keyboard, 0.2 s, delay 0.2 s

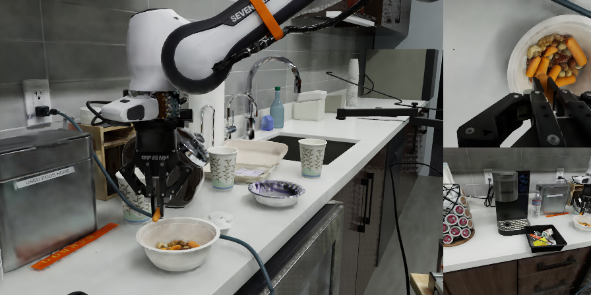R -116 270 706, -1 100 0, 100 1 -3, 11. Camera 372, 0 21 98, 100 0 0

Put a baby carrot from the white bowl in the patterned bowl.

> x11
